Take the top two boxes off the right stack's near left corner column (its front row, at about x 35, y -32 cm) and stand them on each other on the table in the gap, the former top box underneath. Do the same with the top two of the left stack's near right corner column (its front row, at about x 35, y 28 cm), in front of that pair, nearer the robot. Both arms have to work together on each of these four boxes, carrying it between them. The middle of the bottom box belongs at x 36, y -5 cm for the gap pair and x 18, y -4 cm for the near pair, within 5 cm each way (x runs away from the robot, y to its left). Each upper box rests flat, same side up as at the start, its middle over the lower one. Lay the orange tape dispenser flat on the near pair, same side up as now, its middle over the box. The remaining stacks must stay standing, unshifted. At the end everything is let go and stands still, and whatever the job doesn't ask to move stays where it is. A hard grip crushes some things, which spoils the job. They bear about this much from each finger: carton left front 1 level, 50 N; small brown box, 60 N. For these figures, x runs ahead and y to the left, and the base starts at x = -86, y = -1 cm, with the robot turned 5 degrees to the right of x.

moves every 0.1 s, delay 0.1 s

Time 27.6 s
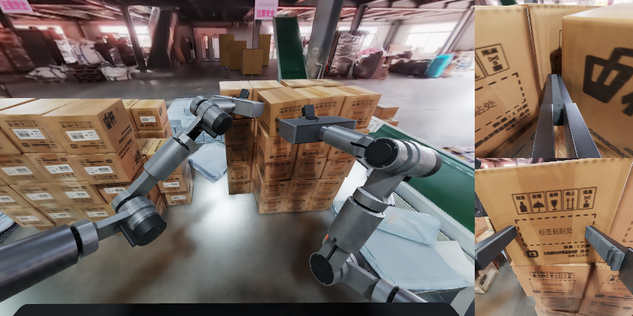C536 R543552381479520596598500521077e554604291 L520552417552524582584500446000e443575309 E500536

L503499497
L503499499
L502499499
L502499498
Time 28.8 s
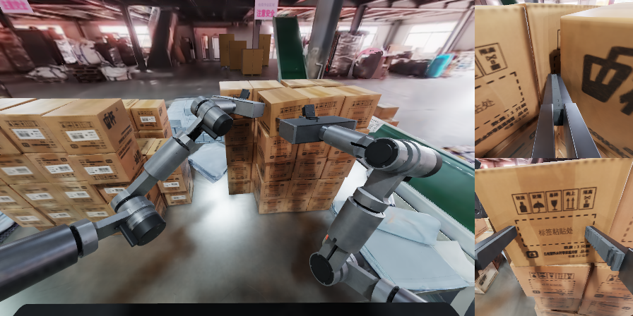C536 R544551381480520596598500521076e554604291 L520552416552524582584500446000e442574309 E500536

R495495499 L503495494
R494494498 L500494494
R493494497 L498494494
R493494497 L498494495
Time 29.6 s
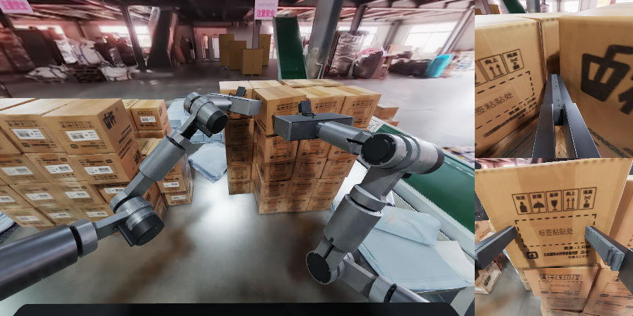C536 R540548379480520596598501520076e552601291 L516549414551525582585500447000e441576309 E500536

R498498500 L503498497
L503499498
L503498498
L504498498
L503499498
L503499497
L504498498
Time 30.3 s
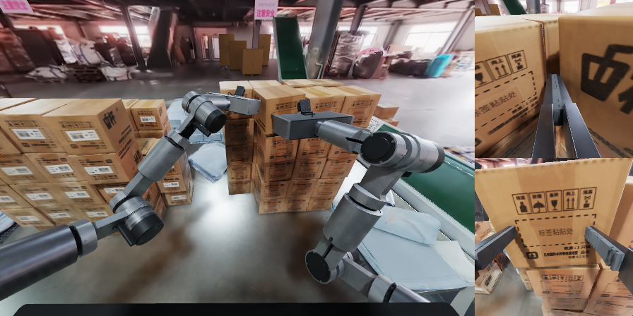C536 R539548379480520596598501520076e551600291 L516549414551525582585500447000e440576309 E500536

L504498498
L503498498
L503498498
R494499499 L498498496
R490499497500498500500 L493498494500500501500
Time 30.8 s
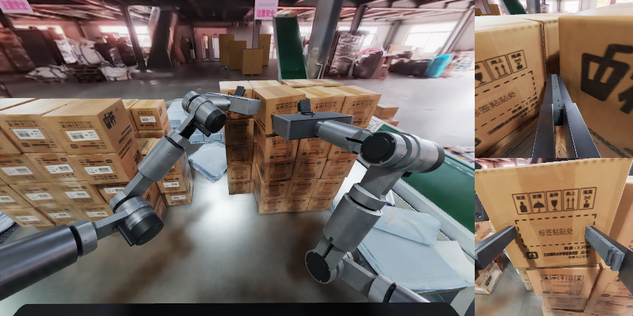C536 R539548379480520596598501520076e551600291 L515549414551525582585500447000e440576310 E500536

R489499497 L491498493
R488499497500498501500 L491498493500499501500
R488499497 L491499494
R489499497500499501500e503501501 L491499494500500501500
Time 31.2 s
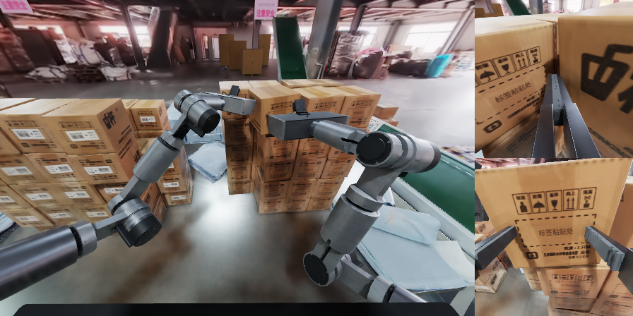C536 R534547377478520595597501523076e550600290 L510548411549526583586501449000e438578310 E500536

R488499496500498501500e504501503 L491499494
R489500497 L491498494500500501500
R489500497500498501500 L491498494500499501500
R488499497 L491499494
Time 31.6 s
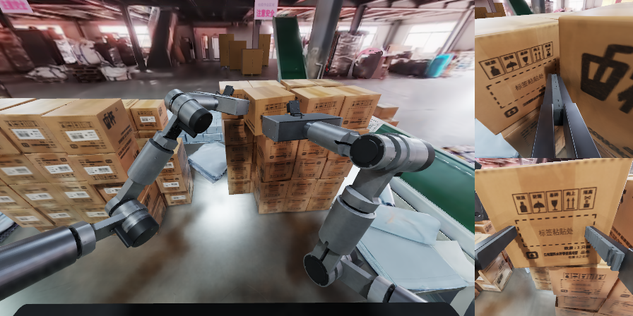C536 R529547376475520595597503525076e550600290 L505548409547527584587502451000e436580310 E500536

R488499497500498501500 L491499494499499500500
R489499496 L491499494e504504497
R489499497e502499503 L491498494500500501500e503505497
R488499497500498501500e503499504 L491498494
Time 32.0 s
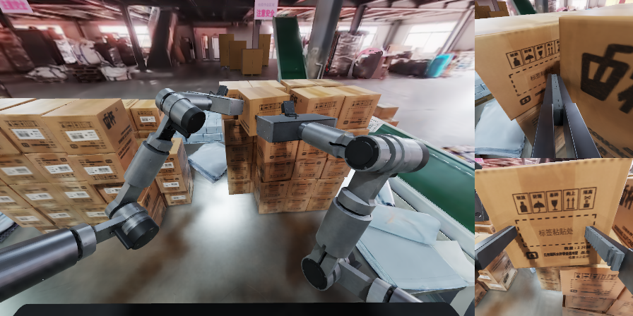C536 R525547374473520594596505527076e548600289 L499548407545528585588502453000e435582310 E500536

R489499497 L491498494500499501500
R489499497500498500500 L491499493
R488499496 L491499493500500501500
R488499496500498501500 L491499494
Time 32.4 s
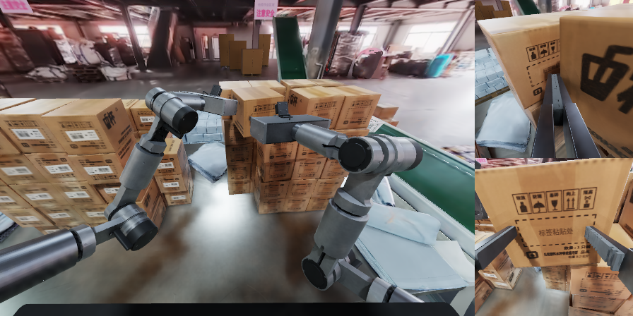C536 R520547373471520593596506529076e548600289 L494547405543529586589503455000e434583309 E500536

R488500497 L491499494500500501500
R488500497500498501500e503500502 L491500494500499501500e502503498
R489501497e504500503 L491501494500499501500e502504497
R489502497500498500500 L492502494
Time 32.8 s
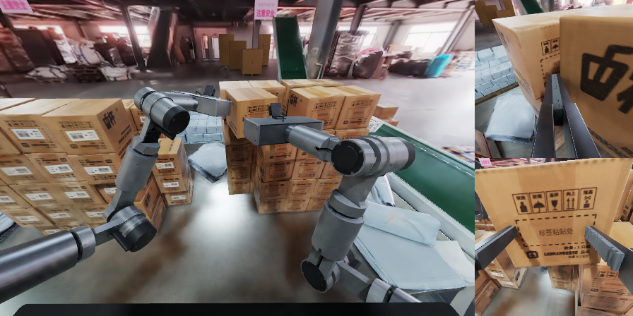C536 R515548371468520593595508531076e548601288 L488547403540529587590504457000e433585309 E500536

R489503497 L492503494500500501500
R489504497500499501500 L492505494
R490506498500498501500 L493506495500499501500
R491507498e506506500 L494508495
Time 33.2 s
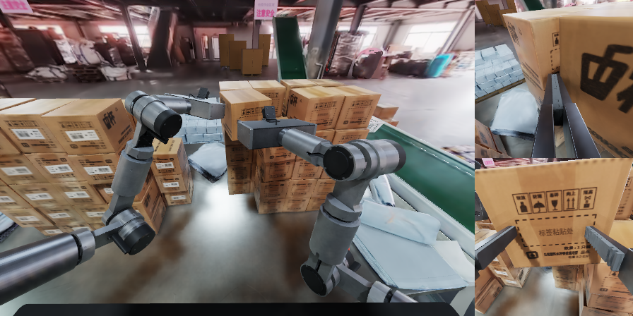C536 R511549370466520592594508533076e548602287 L483549401538530587591505459000e431588309 E500536

R492508498e507507500 L495509496
R492509499500498500500 L495510496500500501500
R493510499 L497511496
R495511499 L498512497
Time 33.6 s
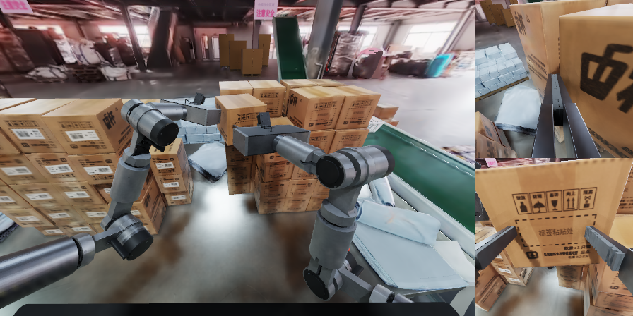C536 R508553369464520591593509535076e549605285 L480553400536530588592506460000e429592307 E500536

R496511500 L499512497500500500500
R496511500500499500500 L500512497
R496511500e510508500 L500512498
R497512500500499500500e511508501 L501512498
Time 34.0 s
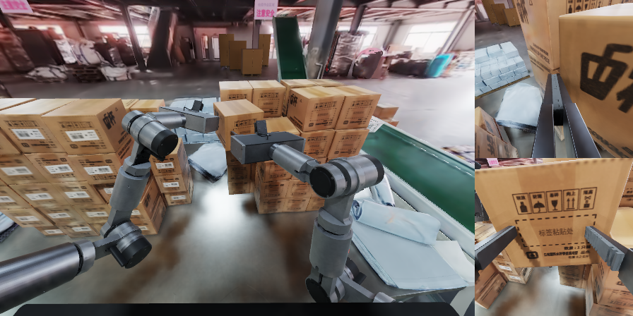C536 R506558369463520591593509535076e551609283 L478557399535530589592506462000e428596305 E500536

R497512500 L501512497500500501500
R497511500500499500500 L500513498
R497511500 L500513498
R497512500500499500500 L501512497
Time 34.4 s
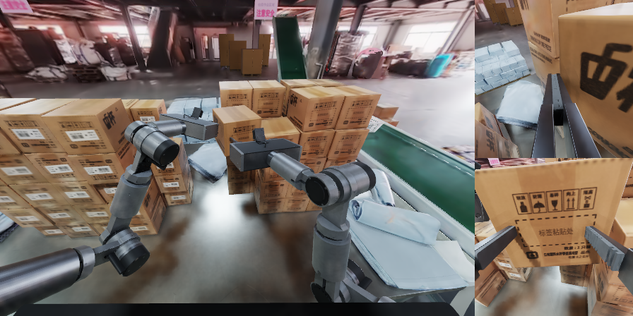C536 R505564369462520590593509536076e555613282 L476564399534530589593506463000e427601303 E500536

R497512500 L501512498500500500500
R497512500499499499500 L501512498
R496511500 L500512497
R496511500 L500512498
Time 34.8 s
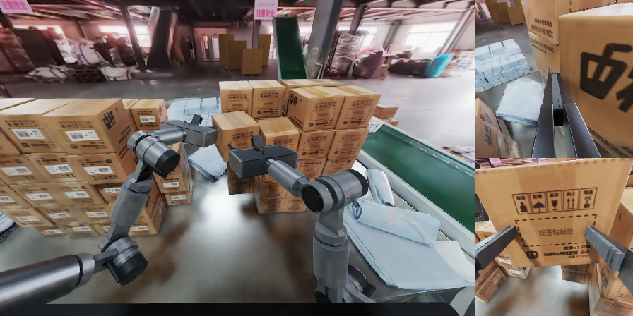C536 R504569369462522590592509537076e556616279 L475569398533530589593506464000e426605300 E500536

R497511500500499500500 L501513498
R497511500 L501513497500500500500
R497511500500498500500 L500513498
R497512500 L500513498
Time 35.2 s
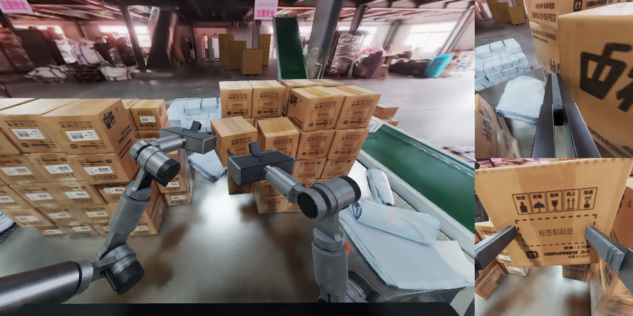C536 R503575369461522589592509538076e558619276 L473575398532530590593506465000e424609297 E500536

R497512500 L501513497
R497511499 L501512498
R497511500500499500500 L501512498500500500500
R496511500 L500512497
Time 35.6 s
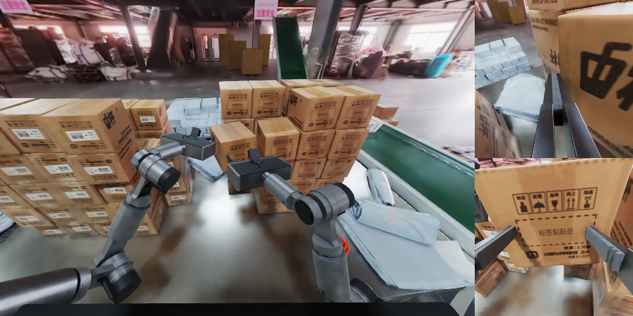C536 R502580368460522589592510539076e561622274 L472580398532530590593506465000e423613294 E500536

R496512500499499499500 L500513498
R497511500 L501512498
R497510500 L501512498500500500500
R497511500500499500500 L501512498
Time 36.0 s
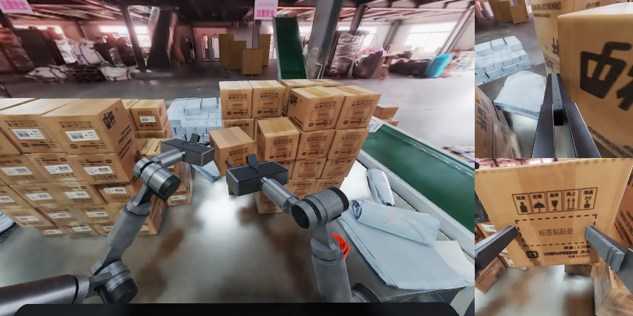C536 R501586368459524588591509540076e563624272 L471586397531530590594506466000e421617291 E500536

R497512500 L500513498
R497511500 L500512498
R497511500500499500500 L501512497500500500500
R497511500499498500500 L501512498
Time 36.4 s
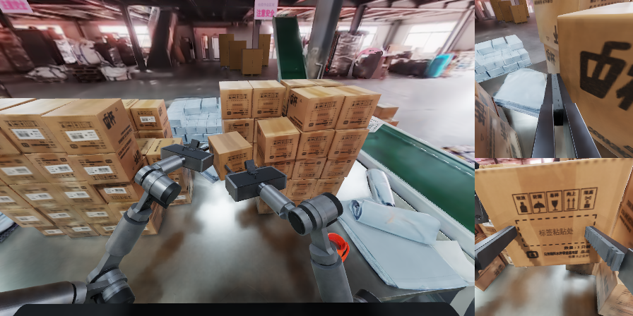C536 R500591368458524588591509541076e565626269 L469591397530530590594506467000e420620287 E500536

R497511500 L500513498
R497510500 L501512498
R496511500 L501512498500500500500
R496511500500499499500 L500512498
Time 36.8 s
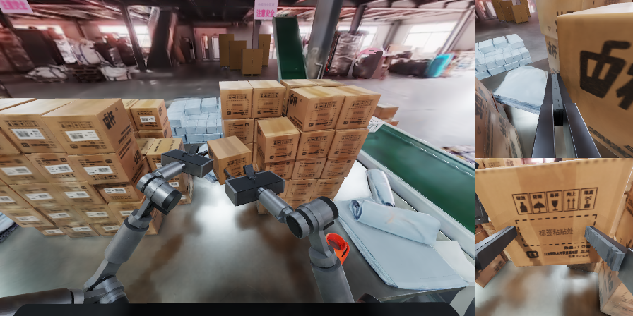C536 R499596368457525587590510542076e567628267 L468597397529530591594507468000e419623284 E500536

R497511499 L500513498
R497510500 L501512498
R497511500499499500500 L501512498500500500500
R497511500 L500513498
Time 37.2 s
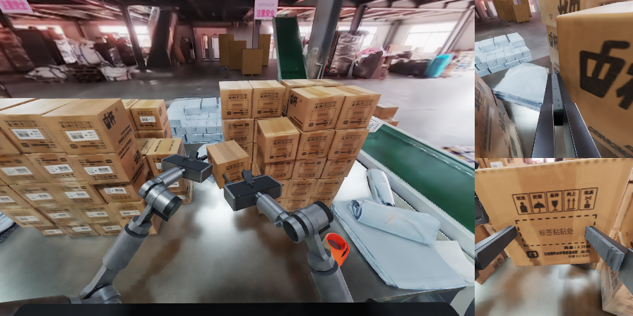C536 R498601368457526586590509542076e568629266 L467602396528530591595507468000e418625280 E500536

R497511500500499500500 L500512497
R497510500 L501511498
R497510500500499500500 L501512498500500500500
R496511500 L500512498
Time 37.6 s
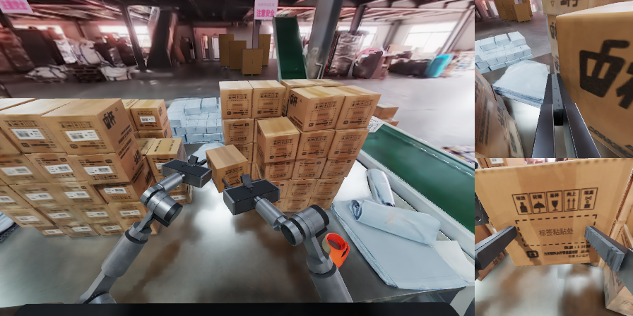C536 R496607368456527585590509543076e570631264 L465608396527531591595507469000e417628276 E500536

R496511500500499500500 L500513498
R497510499 L501512498500500499500
R497510499500499500500 L501512498
R497511500499498500500 L500512498
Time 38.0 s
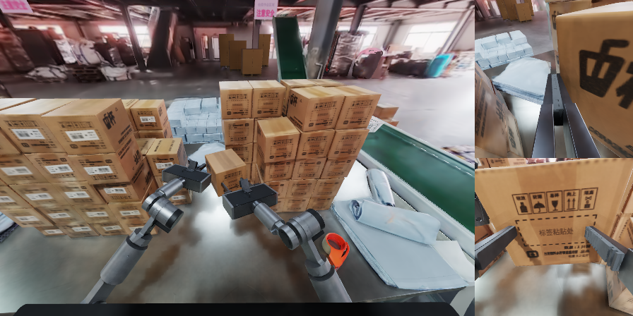C536 R495613368455528585589509544076e572632262 L464614396526530592595507470000e416630273 E500536

R497511500 L500512498
R496510500 L501511498500500500500
R496510500500499499500 L500512498
R497510500 L500513498
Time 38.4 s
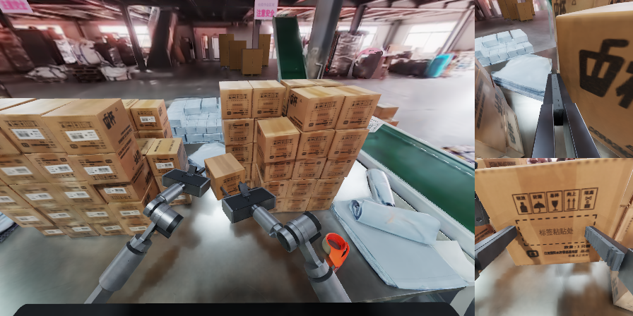C536 R494618368454529584589510545076e574633261 L462619395525531592596507471000e415632269 E500536

R497511500 L500513498
R497510500500499500500 L500511498500500500500
R496509500 L501511499e505502492
R496510500499499500500 L501512499
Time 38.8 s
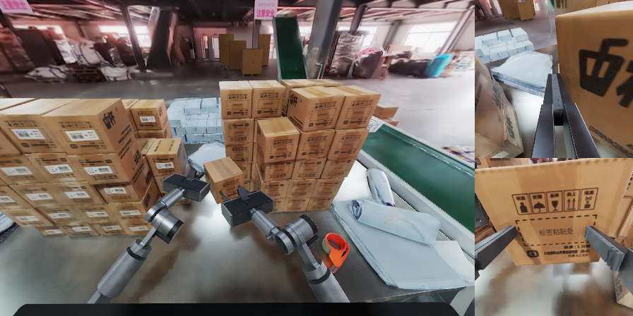C536 R493623368453530583588509546076e575633260 L461625395525531592596507472000e415633266 E500536

R497511500 L500512498500500499500
R497509500500499499500 L500511498
R496509501 L500512499
R496510501500499500500 L500512500
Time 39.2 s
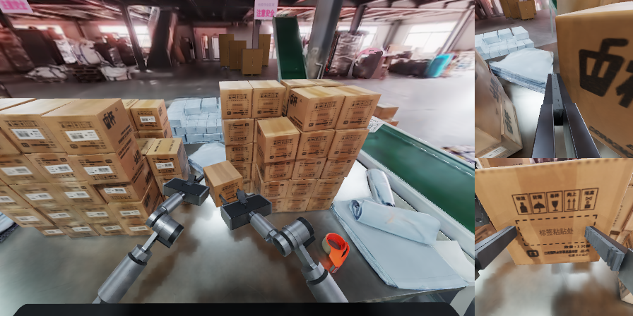C536 R492629368453532582588509547076e576634260 L460630395524531592596506473000e416634263 E500536

R496511501 L500512500500500500500
R496510501499499500500 L500511499
R497509501 L500511499
R496509502 L500512500
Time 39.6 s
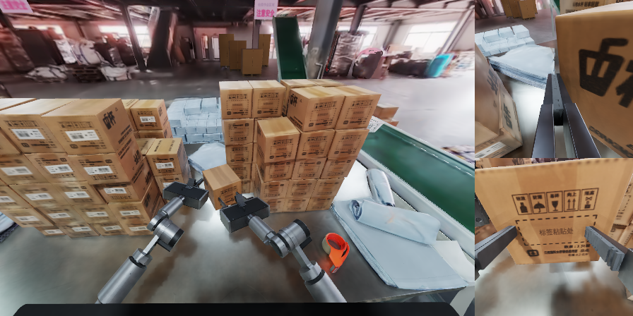C536 R491634368452533581588510547076e576634259 L458635395524531592596507473000e415635261 E500536

R496510502 L500512501500500500500
R496510502500499500500 L500511501
R496509502 L500510501
R496509503 L500511501
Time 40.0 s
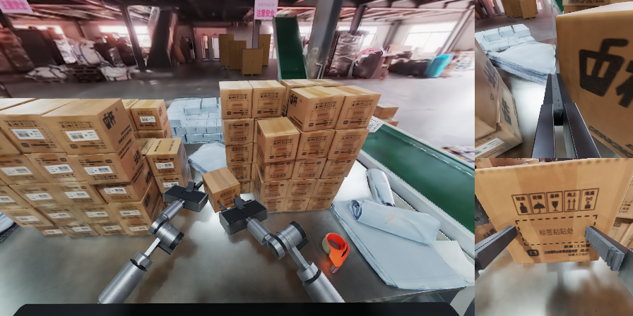C536 R490640369452534581587510548076e577634259 L457641395523531592596507474000e416635259 E500536

R496510503 L500511501
R496509502 L500511501
R495508503 L500511502
R495509504 L500511503
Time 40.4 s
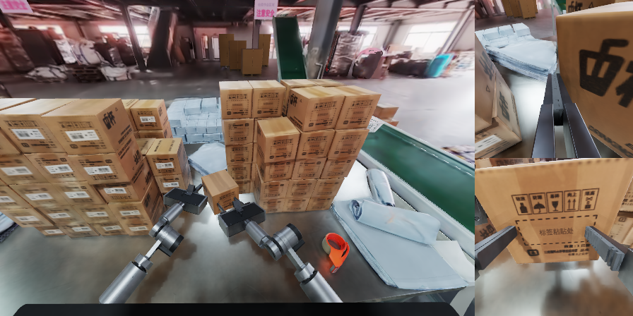C536 R488645370452534581587509548076e577634260 L456647396523531592596507474000e416636258 E500536

R496509504 L499511504501500500500
R496507504500499500500 L499510503
R495507505 L500510503
R495508506 L500510504
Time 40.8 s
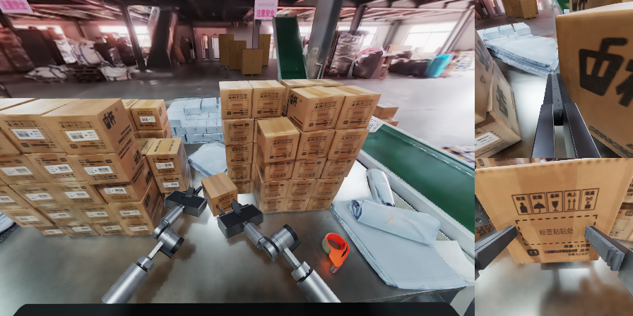C536 R487650372452535580587510548076e576634260 L454651398523531592596507474000e417636257 E500536

R495509505 L499510504
R495508505 L500509504
R495508505 L501509504
R495508504 L500511503
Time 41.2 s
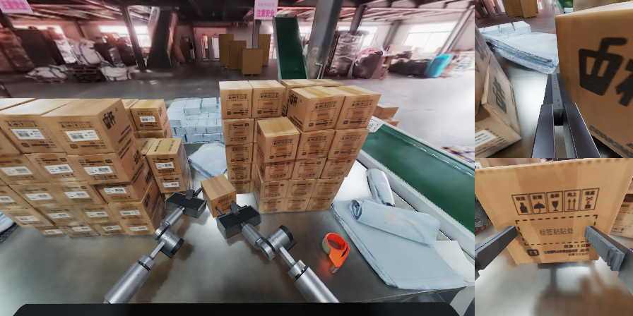C536 R485656374451535580587510548076e575633262 L452657400523531592596507474000e418635258 E500536

R496508504 L500511503
R496507504 L501509503
R497502503 L502504502
R497502502 L503504501
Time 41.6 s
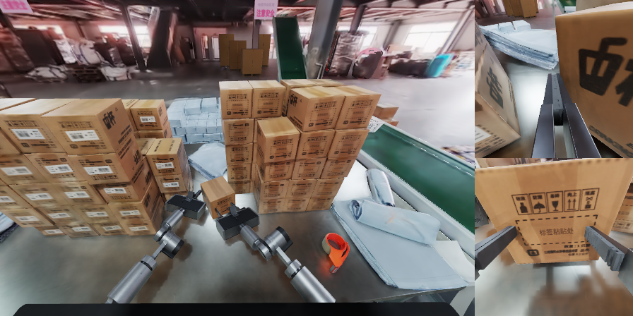C536 R484660375452535580587509548076e573632263 L451662401523531592596506474000e419635259 E500536

R497505502 L503507501
R498505501 L503507500
R498504501 L503505501
R497503502 L502505501
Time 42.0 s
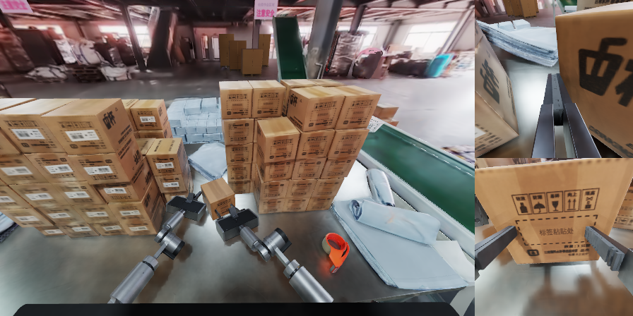C536 R484664376452535580587510548076e573632263 L451665402523531592596506474000e421634259 E500536

R497503502 L502504500
R498501501 L503503500
R498500501 L504503500
R498500501 L503503500
